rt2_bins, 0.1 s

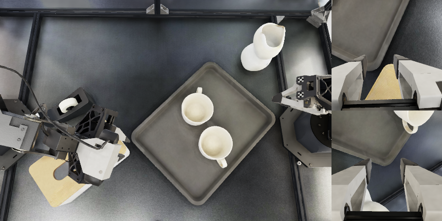R 45 -287 179, 15 60 -79, 2 79 61, 32. L -60 84 157, -1 -57 -82, -92 33 -21, 30. Camera -127 -1 691, 28 -3 -96, -1 -100 2

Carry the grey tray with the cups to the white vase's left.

0 130 125 122 117 123 138 125 126 126 122 136 122 125 134
